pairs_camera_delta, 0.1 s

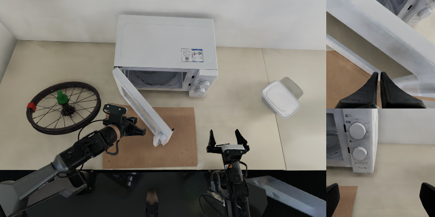R 252 101 822, -3 -83 56, 100 -1 5, 99. L -111 45 761, 38 -24 89, 92 21 -33, 2. Camera 984, 6 -32 -95

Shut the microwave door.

L: position x=+40 y=-19 z=+12 rotation rx=+0.4 ry=+0.1 rz=-0.1 grip=-1
